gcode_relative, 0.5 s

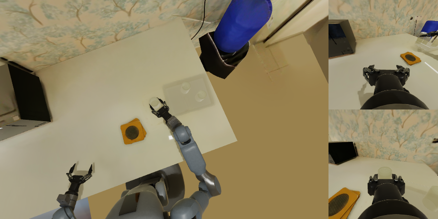R 573 -193 174, 82 40 -41, 44 -90 0, 62. L 294 326 157, 77 -23 -59, -28 -96 2, 103. Camera 371 -217 1273, 12 -3 -99, -24 -97 0

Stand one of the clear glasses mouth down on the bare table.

T1 G91 G1 X15.9 Y137.3 Z-13.5 A-0.2 B-0.3 C9.3 S20.7
